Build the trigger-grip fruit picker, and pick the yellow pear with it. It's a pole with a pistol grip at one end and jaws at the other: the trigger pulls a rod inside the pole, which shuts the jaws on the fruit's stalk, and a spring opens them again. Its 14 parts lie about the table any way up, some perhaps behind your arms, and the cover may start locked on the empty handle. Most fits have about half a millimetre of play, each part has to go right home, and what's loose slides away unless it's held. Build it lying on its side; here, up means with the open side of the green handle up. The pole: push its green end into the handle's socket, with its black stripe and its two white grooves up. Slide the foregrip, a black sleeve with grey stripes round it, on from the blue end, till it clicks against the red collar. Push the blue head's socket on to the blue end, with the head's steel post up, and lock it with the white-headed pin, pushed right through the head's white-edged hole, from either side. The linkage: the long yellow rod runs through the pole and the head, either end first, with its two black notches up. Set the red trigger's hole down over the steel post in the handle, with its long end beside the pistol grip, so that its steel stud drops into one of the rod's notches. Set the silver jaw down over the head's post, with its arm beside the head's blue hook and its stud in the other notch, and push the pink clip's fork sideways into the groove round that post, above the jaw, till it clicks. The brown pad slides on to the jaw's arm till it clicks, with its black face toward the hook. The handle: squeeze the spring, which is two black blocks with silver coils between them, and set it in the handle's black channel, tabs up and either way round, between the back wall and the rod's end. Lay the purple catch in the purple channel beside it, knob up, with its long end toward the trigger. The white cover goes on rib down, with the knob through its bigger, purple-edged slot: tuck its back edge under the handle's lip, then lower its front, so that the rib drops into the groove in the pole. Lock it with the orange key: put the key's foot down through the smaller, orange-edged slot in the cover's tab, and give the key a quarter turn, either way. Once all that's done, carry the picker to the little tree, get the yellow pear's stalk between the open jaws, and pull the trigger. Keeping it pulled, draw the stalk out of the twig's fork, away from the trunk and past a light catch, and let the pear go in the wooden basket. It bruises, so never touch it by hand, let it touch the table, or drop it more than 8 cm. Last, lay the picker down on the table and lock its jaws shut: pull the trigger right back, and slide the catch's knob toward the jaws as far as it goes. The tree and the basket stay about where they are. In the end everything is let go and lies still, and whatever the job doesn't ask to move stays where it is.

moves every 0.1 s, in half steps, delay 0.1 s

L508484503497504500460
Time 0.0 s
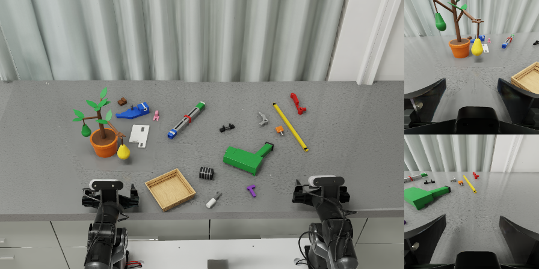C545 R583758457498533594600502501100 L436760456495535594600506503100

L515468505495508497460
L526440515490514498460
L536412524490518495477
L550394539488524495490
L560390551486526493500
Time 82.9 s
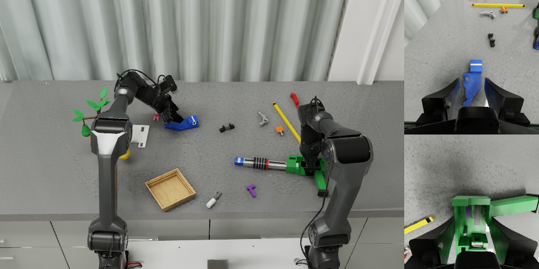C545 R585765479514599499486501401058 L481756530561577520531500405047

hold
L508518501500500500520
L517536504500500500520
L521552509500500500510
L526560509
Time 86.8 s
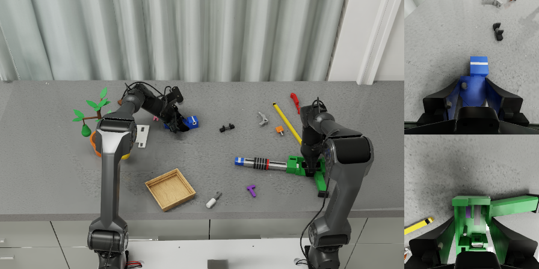C545 R585766479512599500486502401058 L485768532561576519531499405046

R499508498
R499508498
R499508498
R499508498
R499508498 L502478499
R499508498 L505456496
R499508498 L528442468500512500490
R499508498 L551438440499522498490
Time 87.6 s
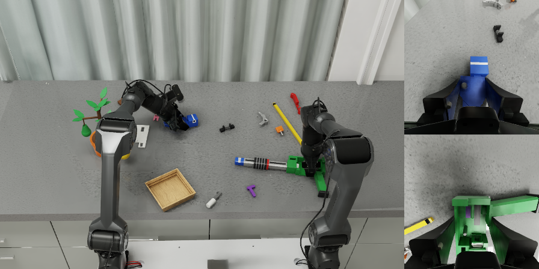C545 R585766479511599500486502401058 L486765532561577520531500405046

R499508498 L571452410499534498490
R499508498 L580470394499538498490
R499508498 L575494388496540498490
R499508498 L568510389496538498490
R499508498 L557522398496534498490
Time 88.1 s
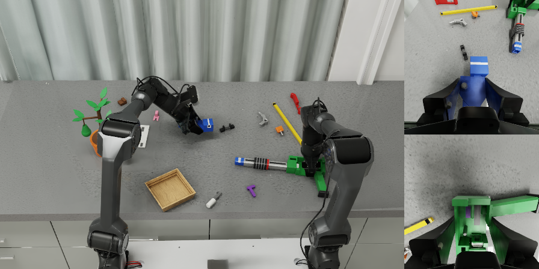C545 R585766479511599500486502401058 L500756514564577507509502400046

R499506498 L550530404497532497490
R499506498 L543534418497528497490
R499508498 L538538428497522497490
R499508498 L536540443497516497490
R499506498 L533542456495512497490
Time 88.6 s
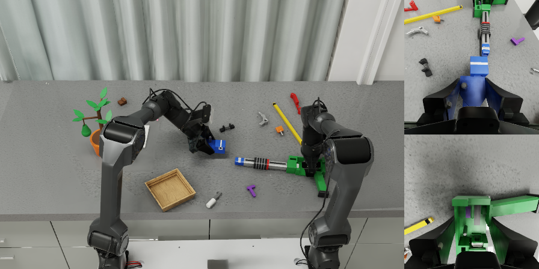C545 R585766479511599500486502401058 L509761496564577494488502401046

R499506498 L531542471495508497490
R499508498 L530542482495504497490
R499508498 L519538489493500498490
R499506498 L511534491492500499490
R499506498 L503526492491500502490
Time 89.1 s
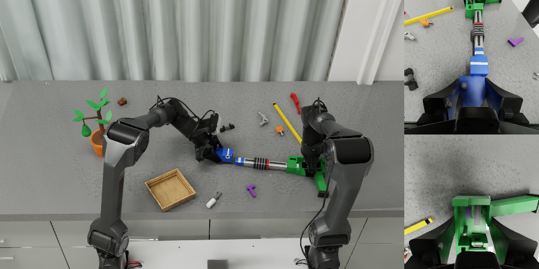C545 R585766479511599500486502401058 L514764493565576493484504401046

R499508498 L502524493491500502490
R499508498 L501522492493500501490
R499508498 L501522492493500501490
R497508500 L500518494493500501490
R499506498 L502512496
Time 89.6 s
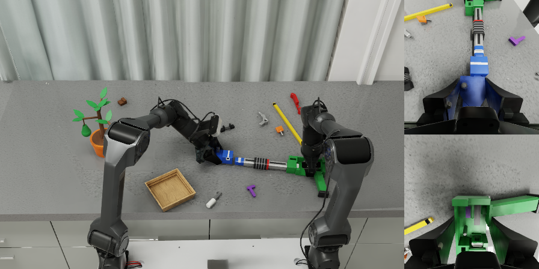C545 R585766479511599500486502401058 L514766492564576492484502401046

R499506498 L502506496
R499508498
R499508498
R499508498
R499508498
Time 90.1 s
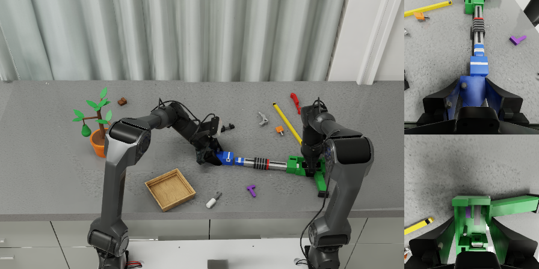C545 R585766479511599500486502401058 L515768492565576491485501401046

R497508500 L502502496496502498490
R499506498 L505504493495504497490
R499506498 L505504493
R499508498 L502502496
R499508498
R499506498
R499506498
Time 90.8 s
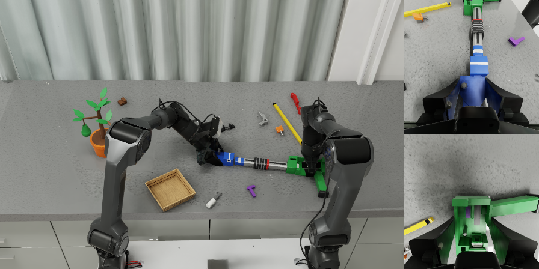C545 R585766479511599500486502401058 L515768491566575489484500401046

R499508498
R497508500
R497506500
R499506498
R499506498
R499506498
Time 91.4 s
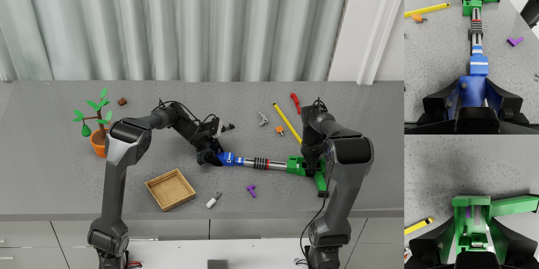C545 R585766479511599500486502401058 L515768491566574488483499401046

R499506498
R499506498
R499506498 L498504501
R499506498 L498506501
R499506498 L498504501
R497506500 L498504501
R499506498 L498506501
R499506498 L498506501
R499506498 L498504501
R499506498 L498504501
R499506498 L498504501
R499506498 L498504501
R499506498 L498504501
R499506498
R499506498
R499506498
R499506498
R499506498 L500504500
R499506498 L502504499
R499506498 L500504500
R499506498
R499506498
R499506498
R499506498
R499506498
R499506498
R497506500
R499506498
R499506498
R499506498
R499506498
R499506498
R499506498
R499506498 L498504501
R499506498
R499506498
R499506498
R499506498
R499506498
R499506498
R499506498
R499506498
R499506498
R499506498
R499506498
R499506498
R499506498
R499506498
R499506498 L498504501
R497506500 L498504501
R499506498 L498504501
R499506498 L500504500
R499506498 L500504500
R499506498
R499506498 L498504501
R499506498 L498504501
R499506498 L498504501
R499506498
R499506498
R499506498
R499506498
R497506500
R499506498 L501502502
R499506498 L503502500
R499506498 L507502499
R499506498 L510502499
R499506498 L513502500
R499506498 L517500498
R499506498 L519500497
R499506498 L520500496
R499506498 L523500493
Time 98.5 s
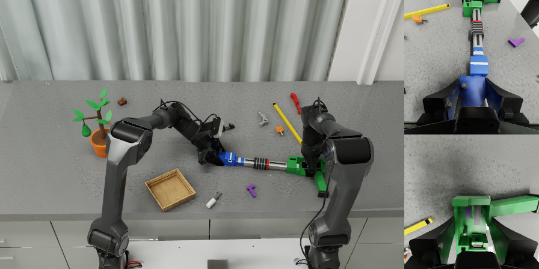C545 R585766479511599500486502401058 L517768492566574488483500402046

R499506498 L528500492
R497506500 L535498488
R496506498 L544498486
R496506498 L539498487
R496506498 L531496490
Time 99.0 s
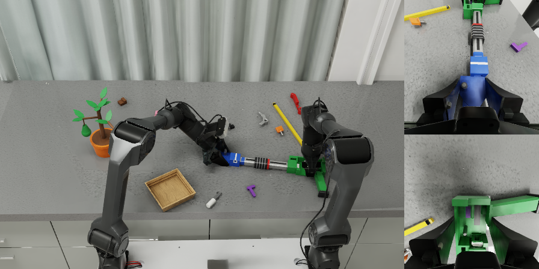C545 R585766479511599500485502401058 L521768491566574488483500402046

R496506498 L523496490
R496506498 L520498493
R496506498 L516498494
R496506498 L512496492
R496506498 L506498495
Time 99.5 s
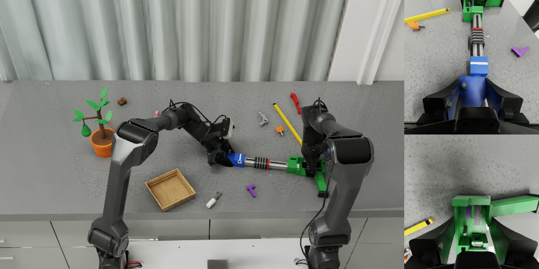C545 R585766479511599500485502401058 L524768491566574488483500402046

R496506498 L500498497
R496506498
R496506498 L500498497
R496506498
R496506498 L500498497
R496506498 L500498497
R496506498
R496506498
R496506498
R496506498
R496506498
R496506498
R496506498
R496506498
R496506498 L500498500500500500521
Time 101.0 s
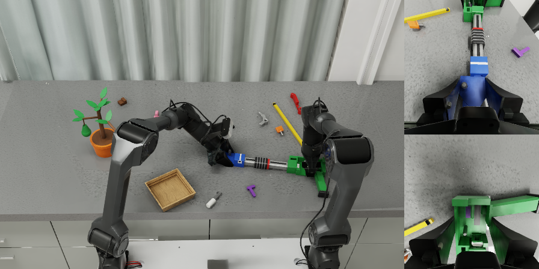C545 R585766479511599500485502401058 L524768491566574488483499401046

R496506498 L500500500500500500521
R496506498 L500498500500500500517
R496506498 L497498503
R496506498 L490478506
R496506498 L482456507
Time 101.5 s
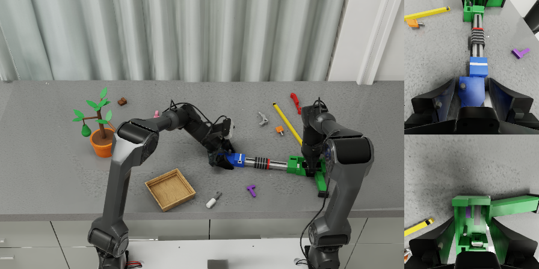C545 R585766479511599500485502401058 L524768490566575488484498401065

R496506498 L480430486497498505500
R496506498 L483404465491492511500
R496506498 L486392444486480520500
R496506498 L492396423481474527500
R496506498 L484418405479462537500
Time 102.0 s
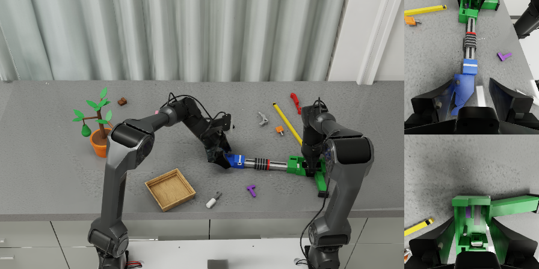C545 R585766479511599500485502401058 L521759483557581485491489401065

R496506498 L475438397480452541500
R496506498 L463458405486442541500
R496506498 L455474414490438540500
R496506498 L454484434499438535500
R496506498 L456490448505438530500
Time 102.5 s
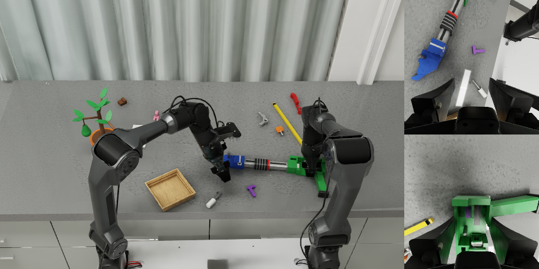C545 R585766479511599500485502401058 L515750460534593489528478407065

R496506498 L457496466510442523500
R496506498 L459500477513444518500
R496506498 L464508489515450514500
R496506498 L472516498518454511500
R496506498 L480524507519460507500
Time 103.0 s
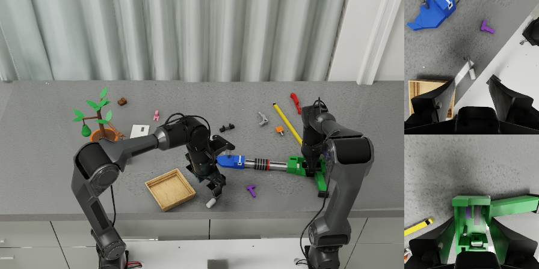C545 R585766479511599500485502401058 L505751448518598500564489424065

R496506498 L485530513519466507500
R496506498 L490530516518472503500
R496506498 L493526519518478503500
R496506498 L500512524516488500500
R496506498 L505502527514494498500
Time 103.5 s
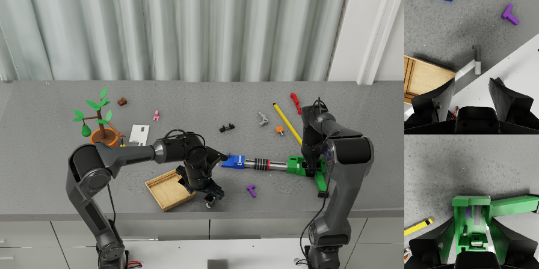C545 R585766479511599500485502401058 L500757444510599509579497439065

R496506498 L508496528513500497500
R496506498 L509494526513500497500
R496506498 L511494528511502498500
R496506498 L509496529511502498500
R496506498 L510496523509502498500
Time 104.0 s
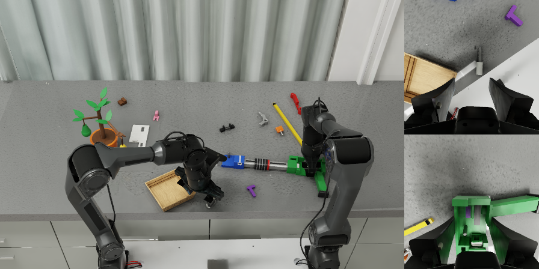C545 R585766479511599500485502401058 L500758445510599511580499440065

R496506498 L507496518507500499500
R496506498 L505498512
R496506498 L504500507
R496506498
R496506498
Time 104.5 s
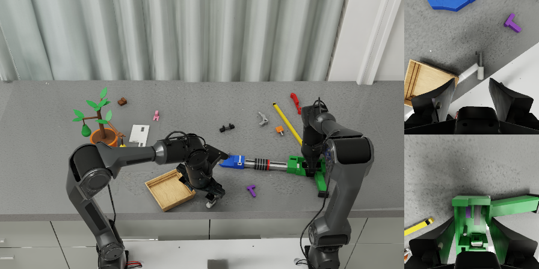C545 R585766479511599500485502401058 L501757447511598515579501439065

R496506498
R496506498
R496506498 L500500500499500498471
R496506498 L500500500500500500471
R496506498 L499500498500502500484
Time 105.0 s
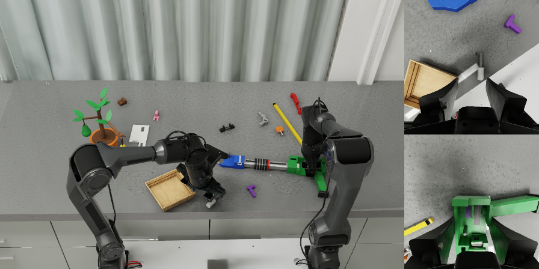C545 R585766479511599500485502401058 L501757448511598515580500440046

R496506498
R496506498
R496506498
R496506498
R496506498 L512512490
R496506498 L525524483
R496506498 L530542482
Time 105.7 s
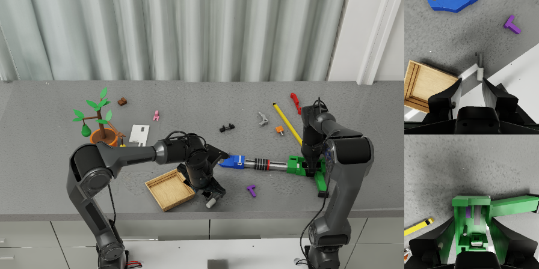C545 R585766479511599500485502401058 L502758447511598515579500439037

R496506498 L525554486
R496506498 L513552494
R496506498 L504544499
R496506498 L500528500
R496506498 L497514500
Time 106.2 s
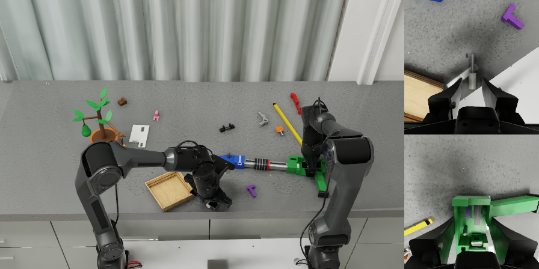C545 R585766479511599500485502401058 L506766446511598515579500439037

R496506498 L497506500
R496506498 L496506498
R496506498 L496506498
R496506498 L496506498
R496506498 L497504500
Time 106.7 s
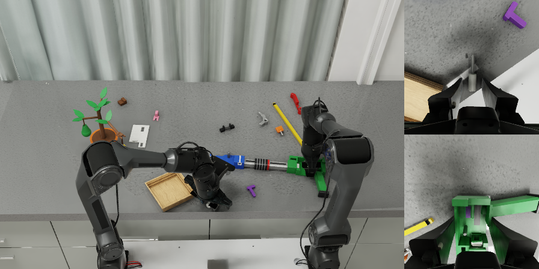C545 R585766479511599500485502401058 L506767446511598515579500439037

R496506498
R496506498
R496506498
R496506498
R496506498
R496506498
R496506498 L500500500500498500463
R496506498 L500500500500498500463
R496506498 L500500500500500500478
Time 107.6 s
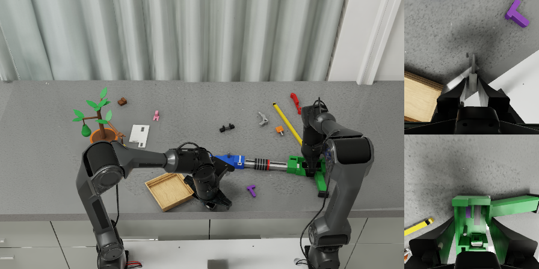C545 R585766479511599500485502401058 L506768446511598515580500440017

R496506498 L500500500500500500488
R496506498 L500498500500500500488
R496506498 L500498500500500500488
R496506498
R496506498
R496506498
R496506498
R496506498
R496506498
R496506498
R496506498
R496506498
R496506498
R496506498
R496506498
R496506498
R497504500499498498519
R497500500500498500519
R497500500500500500515
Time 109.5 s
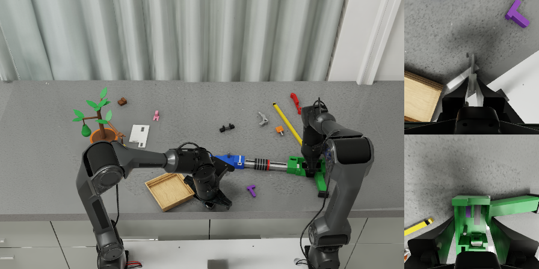C545 R585767479511599501485502401067 L506768446511598515580500440013

R498494501
R498476501502498499500 L500480500
R497458503504498499500 L501458502500498500490
R473444505507498508500 L526448518504482499490
R448436507507498515500 L546446532509464498490
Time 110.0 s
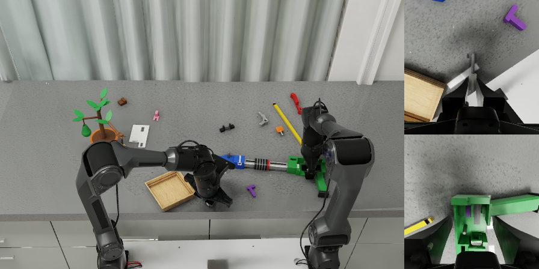C545 R585765479510600502485503401076 L507764446510598515581501441013

R421446507505496525500 L569456546515448495490
R407456506502496530500 L578466554517438496490
R409466504499496530500 L574480552518440493490
R416468504499496527500 L564488550518446490490
R430474502498496523500 L545504546516460491490
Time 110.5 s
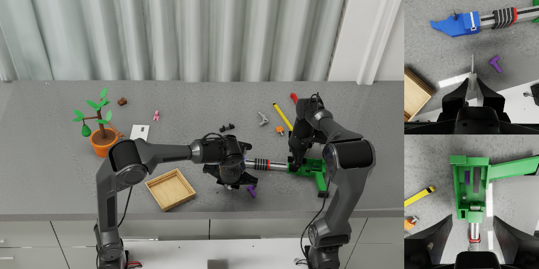C545 R570759481493600505485503401076 L522757455506596528596502472013

R442476500497496518500 L531516545513470494490
R462482501498496513500 L515524542509482495490
R477486501498498507500 L510526539506492495490
R486488502 L505510530506496495490
R489488502 L500498521506498495490
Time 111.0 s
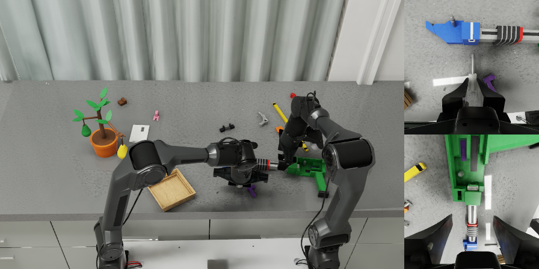C545 R562757480484599504486502401076 L528764462503595532599501488013

R491488502 L496490514506500498490
R491486502 L496488511506500498490
R493490501 L495488512506500498490
R494494500 L494488511506500498490
R497498500 L495488510
